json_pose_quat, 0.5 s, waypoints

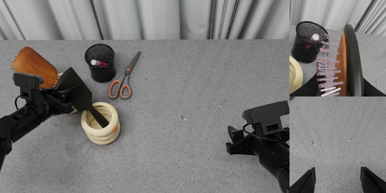R 273 -232 203, 68 19 -70, 26 -97 -1, 54. L 388 191 187, 74 -55 -37, -40 -82 41, 26. Camera -1 -4 861, 48 1 -88, 0 -100 -1
{"right": {"position": [0.273, -0.232, 0.203], "rotation": [0.052, -0.916, -0.118, -0.381], "gripper": 0.054}, "left": {"position": [0.388, 0.191, 0.187], "rotation": [0.291, 0.825, -0.076, 0.478], "gripper": 0.026}}

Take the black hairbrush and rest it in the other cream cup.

{"right": {"rotation": [0.052, -0.916, -0.118, -0.380], "gripper": 0.055}, "left": {"position": [0.383, 0.189, 0.166], "rotation": [0.349, 0.822, -0.070, 0.445], "gripper": 0.000}}
